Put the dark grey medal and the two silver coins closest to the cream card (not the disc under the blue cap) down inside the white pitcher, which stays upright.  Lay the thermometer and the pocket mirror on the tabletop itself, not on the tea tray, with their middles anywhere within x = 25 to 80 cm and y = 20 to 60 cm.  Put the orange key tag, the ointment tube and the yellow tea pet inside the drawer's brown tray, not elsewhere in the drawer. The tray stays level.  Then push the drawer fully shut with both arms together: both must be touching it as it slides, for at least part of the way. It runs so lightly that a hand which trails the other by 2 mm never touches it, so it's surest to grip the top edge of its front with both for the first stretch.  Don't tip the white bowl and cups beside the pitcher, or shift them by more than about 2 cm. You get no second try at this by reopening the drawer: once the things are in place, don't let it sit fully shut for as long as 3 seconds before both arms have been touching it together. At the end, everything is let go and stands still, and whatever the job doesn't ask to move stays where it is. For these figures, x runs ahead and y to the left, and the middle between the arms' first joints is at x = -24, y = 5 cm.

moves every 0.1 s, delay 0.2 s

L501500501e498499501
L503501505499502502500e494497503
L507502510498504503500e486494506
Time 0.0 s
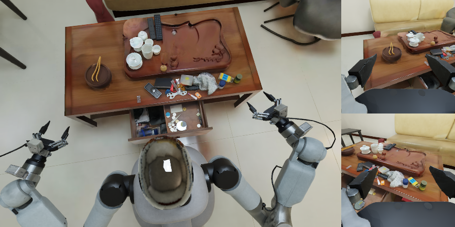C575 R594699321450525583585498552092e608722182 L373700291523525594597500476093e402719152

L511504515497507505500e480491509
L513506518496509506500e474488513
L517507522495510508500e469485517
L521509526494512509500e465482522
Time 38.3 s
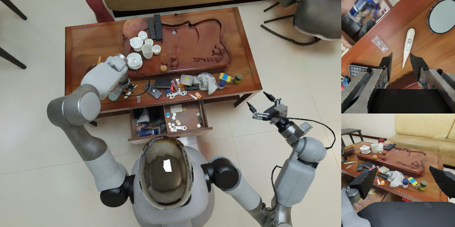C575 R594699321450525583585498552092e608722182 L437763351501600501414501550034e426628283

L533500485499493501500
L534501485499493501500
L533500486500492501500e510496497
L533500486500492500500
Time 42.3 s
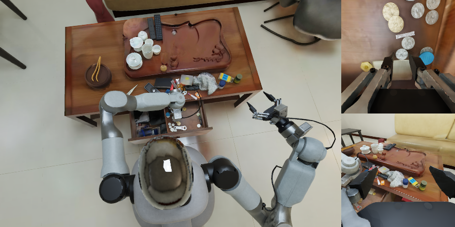C575 R594699321450525583585498552092e608722182 L506815328500600501401501487026e430694309

L499502498500500500486
L499502499499500500486
L499500499
L498499500
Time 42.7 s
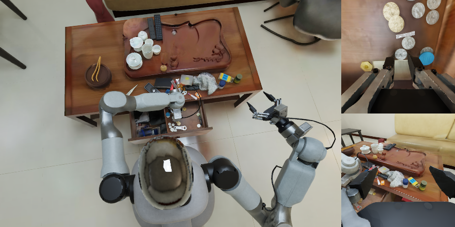C575 R594699321450525583585498552092e608722182 L506815329501600501401501487024e429695309

hold
Le497505499
Le497505499
hold
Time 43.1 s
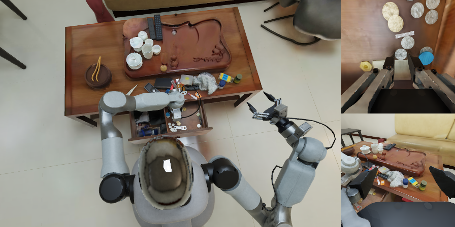C575 R594699321450525583585498552092e608722182 L505815329501600500401501487024e429695309

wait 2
L500496500
L500494501
L501482500
L501472499501500500490e489494498
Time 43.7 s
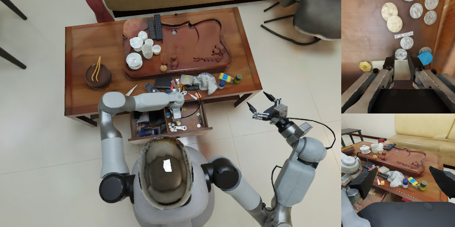C575 R594699321450525583585498552092e608722182 L505814328501600500401501486024e428696308

L502453499e484486497
L502441495502499499490
L504433496503499499490
L502433495
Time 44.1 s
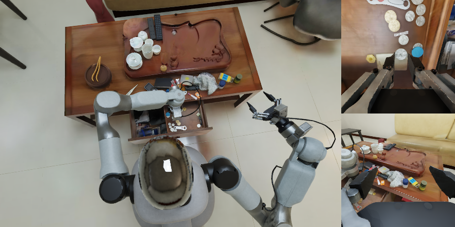C575 R594699321450525583585498552092e608722182 L505801328500600500401500485024e424691308

L499434501502499499490
L495434508504498499490
L487442523505497499490e488453486
L480450536506496498490e487454484
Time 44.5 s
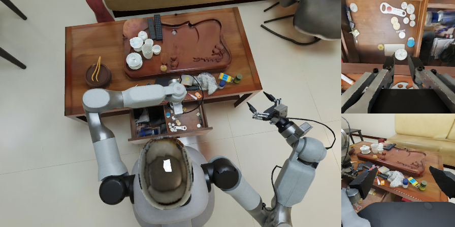C575 R594699321450525583585498552092e608722182 L504774327501600503401502483024e418677305

L471463551507494499490
L469473555506494499490
L468478556506494499490
L467477558507493498490e492482490
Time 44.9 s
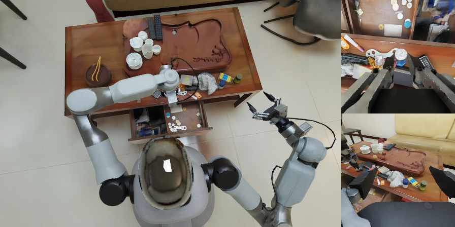C575 R594699321450525583585498552092e608722182 L496756342503599510402505479024e413663300

L467477558507493498490e496481491
L465476558507494499490
L466478558507494499490
L467477558507493498490
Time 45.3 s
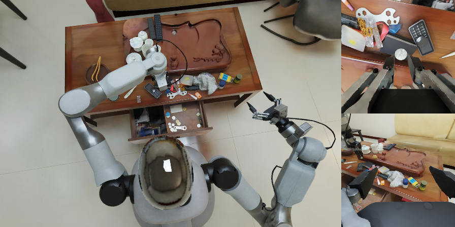C575 R594699321450525583585498552092e608722182 L484747364504598519404510472024e410658297

L467478558506493498490
L467479558506493498490e510500504
L472487557506494499490e516504508
L475492556506495499490
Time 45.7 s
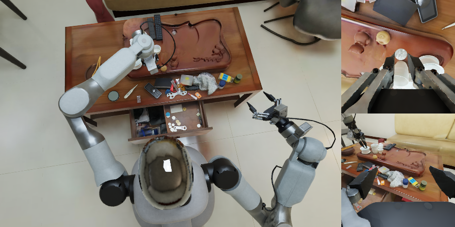C575 R594699321450525583585498552092e608722182 L471739387505596528407515466024e410659298

L483502549504495499490
L486507544503495499490
L492507531502497499490
L493505521
